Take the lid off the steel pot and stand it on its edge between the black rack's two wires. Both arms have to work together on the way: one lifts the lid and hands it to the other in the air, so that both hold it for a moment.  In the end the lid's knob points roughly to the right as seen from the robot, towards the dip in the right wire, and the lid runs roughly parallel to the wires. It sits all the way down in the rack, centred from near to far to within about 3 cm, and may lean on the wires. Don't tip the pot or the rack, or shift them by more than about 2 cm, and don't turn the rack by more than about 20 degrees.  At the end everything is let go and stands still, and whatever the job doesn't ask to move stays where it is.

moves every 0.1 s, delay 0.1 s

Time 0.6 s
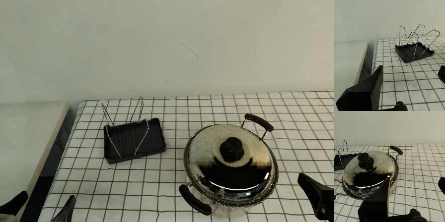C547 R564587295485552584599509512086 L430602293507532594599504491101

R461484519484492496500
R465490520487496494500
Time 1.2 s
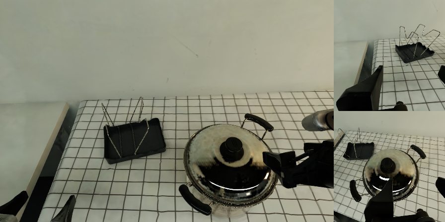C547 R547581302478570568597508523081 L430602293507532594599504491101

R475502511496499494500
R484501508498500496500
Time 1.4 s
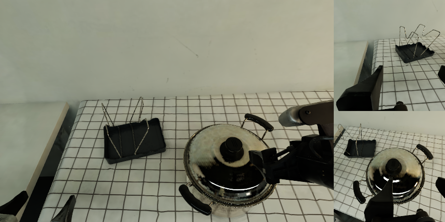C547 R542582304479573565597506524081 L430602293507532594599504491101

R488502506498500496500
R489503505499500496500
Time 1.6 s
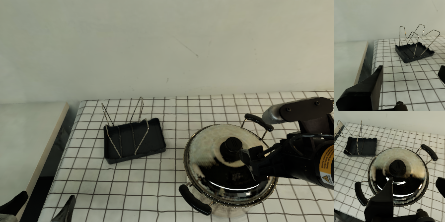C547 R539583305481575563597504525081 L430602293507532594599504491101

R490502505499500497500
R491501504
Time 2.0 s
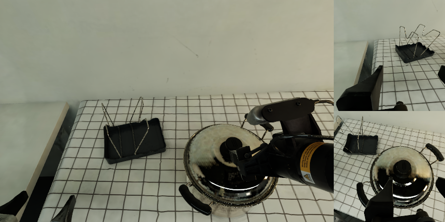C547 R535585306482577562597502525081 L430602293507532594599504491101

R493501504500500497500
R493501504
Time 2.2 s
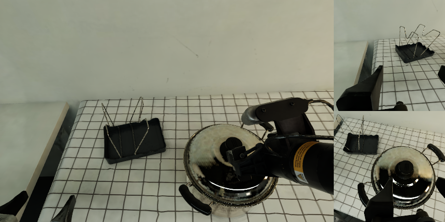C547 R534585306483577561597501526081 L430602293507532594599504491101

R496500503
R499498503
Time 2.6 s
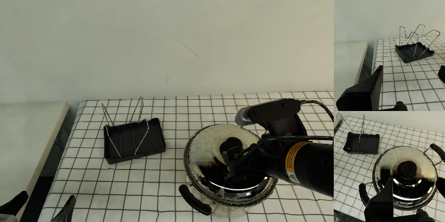C547 R532586306483578561597501526081 L430602293507532594599504491101

R501498503
R501498503
R501498502
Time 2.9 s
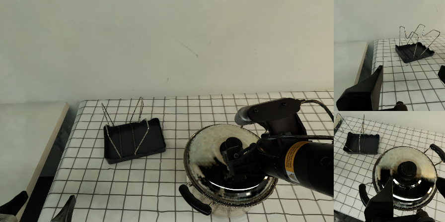C547 R532586306483577561597501526081 L430602293507532594599504491101

hold
hold
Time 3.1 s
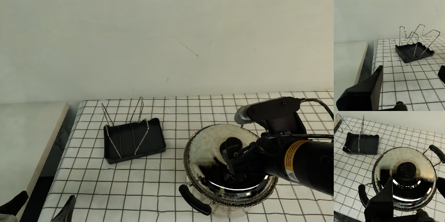C547 R532585307484577561597500526081 L430602293507532594599504491101

hold
hold
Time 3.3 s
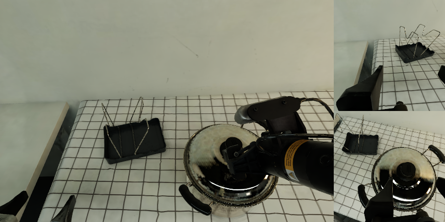C547 R532585307484577561597500525081 L430602293507532594599504491101

R498506506500500499491 L502485500501500498500
R496512511500500499491 L504470500502500496500
R495513512 L504466500502501495500
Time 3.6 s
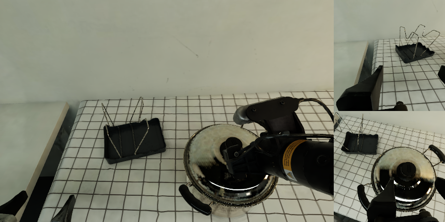C547 R532586307485578561597499526075 L430600293507532594600504491101

R495515515 L506461501502501494500
R496518516 L506460501502501492500
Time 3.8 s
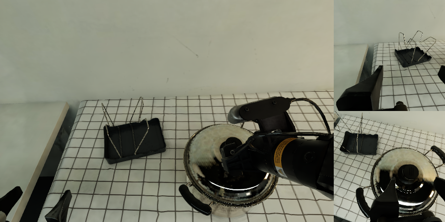C547 R531588310485578561597498526073 L430594293508530595600501491101

R496520517 L507456501502502492500
R497517514500499501483 L508455501502502491500
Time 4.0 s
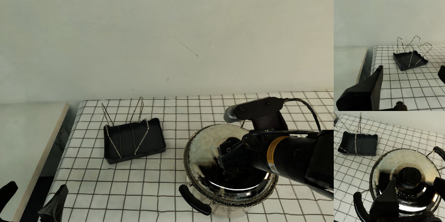C547 R530591312485578561597498526073 L431588293509529595600498491101

R497514511500499501483 L509455501501502490500
R498512509501500501491 L509456502501502491500
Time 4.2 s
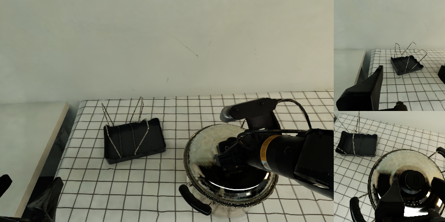C547 R530593315485578561597499525061 L432580293511527596599494490101

R499508506500500501460 L510456503501502489500
R500505503500500501460 L511456504500503488500
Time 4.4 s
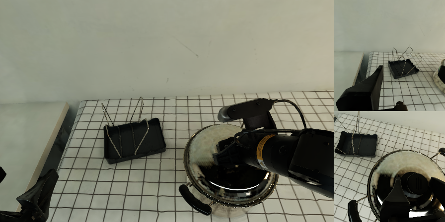C547 R529595316485577561597499526049 L433573293514525596599490488101

R501503501500500501460 L511456504500503488500
R500503500500499500465 L512456506500503487500
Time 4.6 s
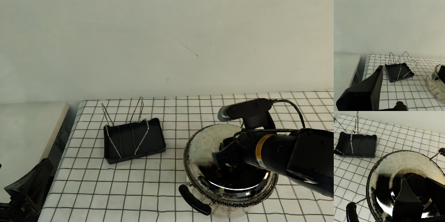C547 R529595317485577562597499525036 L435566294516524596598484488101

R500503500500499500465 L514457507499504486500
R500503500500500501465 L515457508499504486500
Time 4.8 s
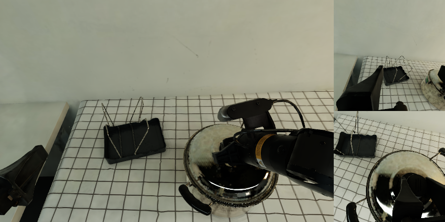C547 R529595317485577562597499525036 L436559295519523596597478486101

R499489500 L518454513497505482500
R499475501500500502490 L521450517496506479500
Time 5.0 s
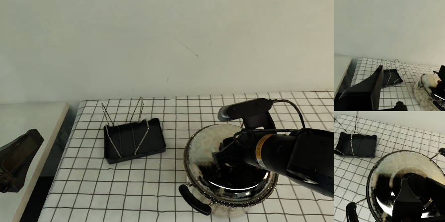C547 R529595317485577562597499525036 L439552297523522595594470484101

R493462505498501509490 L522453522494506477500
R488453510497503517490 L522458524494506477500
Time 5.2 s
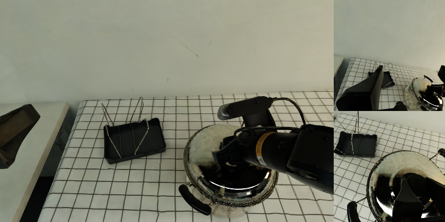C547 R529593317485578560597499525036 L442543300527521594590460483101

R481455514496504523490 L523467526492506477500
R478462515496504525490 L523473527491505477500
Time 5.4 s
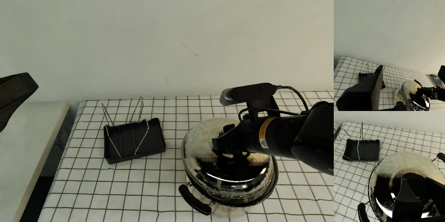C547 R527587319479578559597509523036 L445537304532521592584449482101

R475470517495504525490 L522480528490505477460
R473473519495504525490 L520484529490504477460
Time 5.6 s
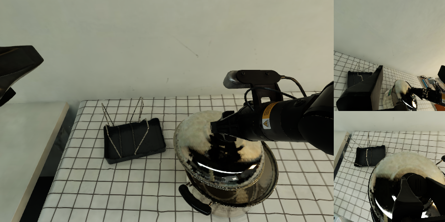C547 R524583321471577557596522519036 L449533309538522590576437483093

R471472520496504526490 L518489530490503478460
R471471521497504527490 L517492531489502478479
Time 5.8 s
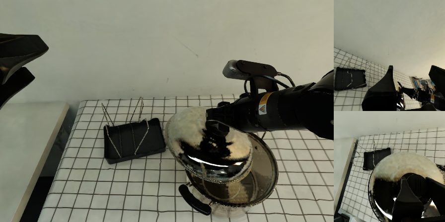C547 R521581324464576554593534514036 L452532314542523588568428486060

R471471521498504527490 L515496532489501478492
R471470522498504527490 L514499532489500479500
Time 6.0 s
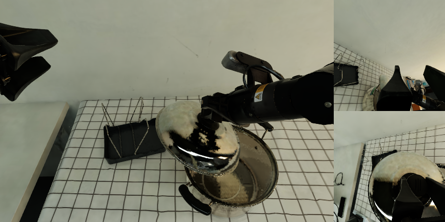C547 R516579327456573552588546510036 L455532319546524586559420491046

R471469522498504527490 L513502532489499479500
R472468522498505527490 L512504532489499479500
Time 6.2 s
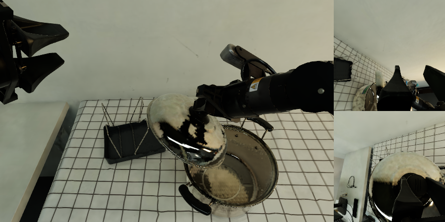C547 R512577330448568551582557506036 L457533324548526584550413498046

R473468522498505527490 L511507532488498479500
R475468522498505526490 L510509530488497480500
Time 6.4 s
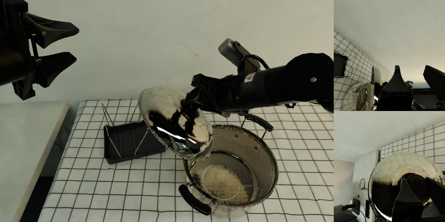C547 R508575334441563550574568502036 L459536330550527582540409506046

R482471516499504519490 L506504521492497486500
R485472514500504517490 L505503517494498488500
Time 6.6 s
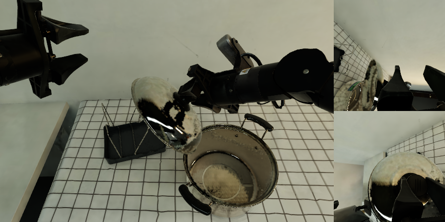C547 R504574337435557550565576498036 L460539334551529581531406514046

R486473512500503516490 L505503516495498489500
R487474512500503515490 L505504516495498489500
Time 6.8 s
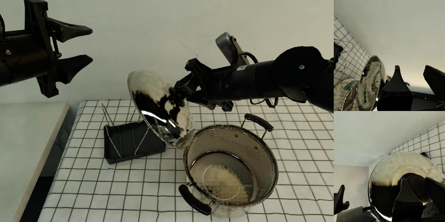C547 R502572339432554551560580495036 L461541337552530580526405518046

R488475511501503514490 L503504514495497491500
R492477507502502511490 L502501509497498494500
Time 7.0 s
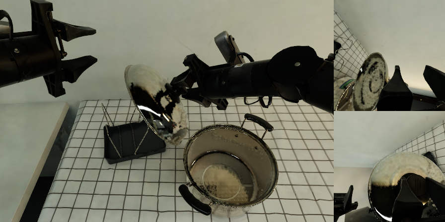C547 R500571341430550551554584493036 L461542339552530580521405522046

R493477506502502509490 L502500507498498495500
R494478505502502509490 L502500507499499495500
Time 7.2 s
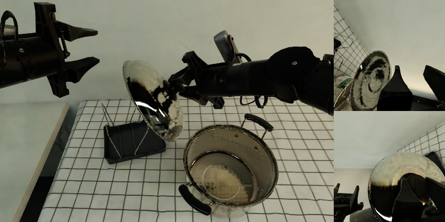C547 R498570342428547551551586492036 L461543340552531580518405525046

R493478505501502509490 L503500508498499495500
R493478505501501509490 L503502508498499495500
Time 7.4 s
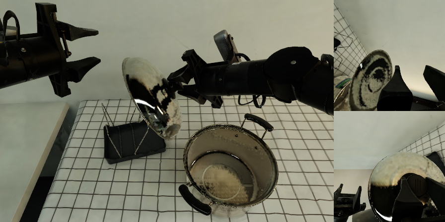C547 R498570343428546552548587491036 L462544341552530580515405526046

R492478505501501509490 L502503508498498495500
R493478504502501508490 L502501507498498495500
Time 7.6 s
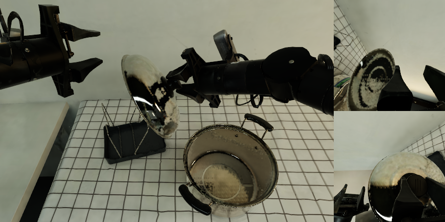C547 R497570343427544552546588489036 L462545342553531579514405528046

R495479502502501507490 L502500505499499497500
R497480501503500505490 L502499503
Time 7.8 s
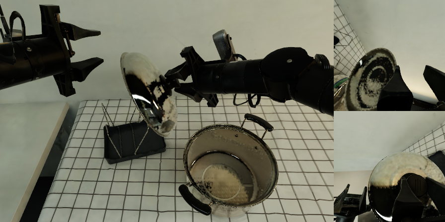C547 R496569344427543552544589488036 L462545343552531580511405529046

R497480500503500505490 L502498502
R497481499503500504490 L502497501
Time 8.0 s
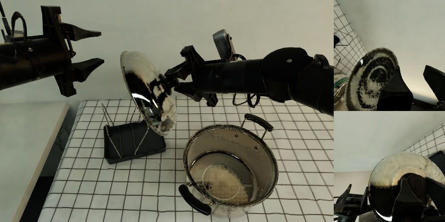C547 R496569344426543553543589488036 L462546343552531579511405530046

R497481499503500504490 L502497501
R498484499502500503490 L501497501
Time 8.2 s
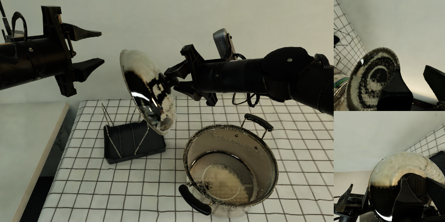C547 R496568345426542553542590489036 L462546343552531579511405530046

R498487498502500503490 L500497501
R499491498 L500498501
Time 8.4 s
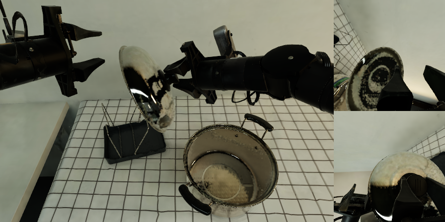C547 R496566345426540553541591489036 L462546343553531579510405530046

R499495498 L500498501
R500498499
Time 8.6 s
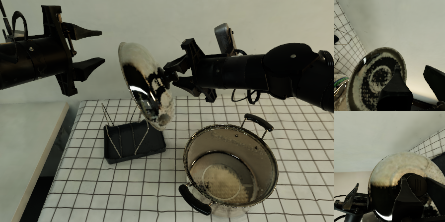C547 R496565345425539554540591490036 L462545343553530579510405530046

hold
hold
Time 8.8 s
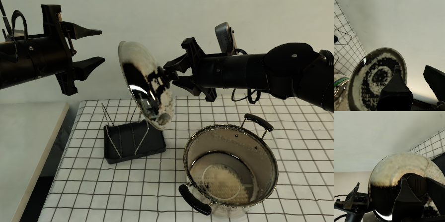C547 R496564345425538554539591490036 L462545344553530580510405529046

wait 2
L508502505
L515504510
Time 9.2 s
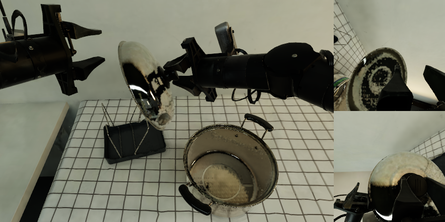C547 R496564345425538554540591490036 L463545344553530580510405529046

L513504509
L512504509
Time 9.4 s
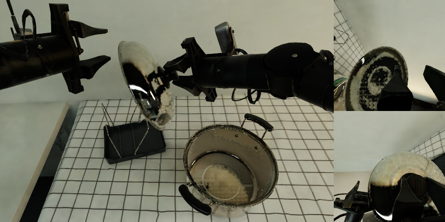C547 R496564345425538554540591490036 L466546345553530579510405529046

L511504509
L512503509
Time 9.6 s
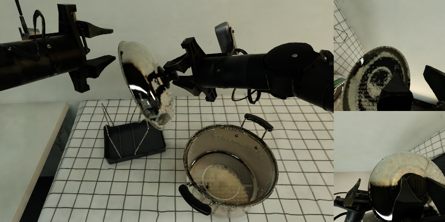C547 R496564345425538554540591490036 L468546347553530579510405529046

L510503508
L508503506
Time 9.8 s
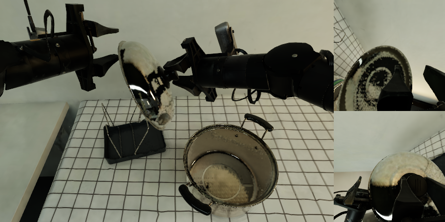C547 R496564345425538554540591490036 L470547348553530579510405529046

L507503505
L506502505
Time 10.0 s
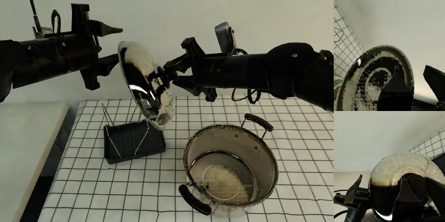C547 R496564345425538554540591490036 L471547349553530579510405529046

L506502505
L506502505
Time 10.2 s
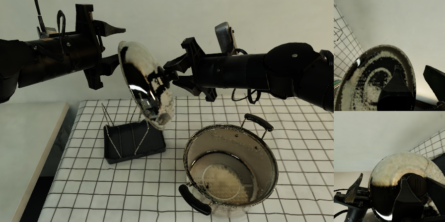C547 R496564345425538554540591490036 L473548350553530579510405529046

L504501503
L502501502500500501460
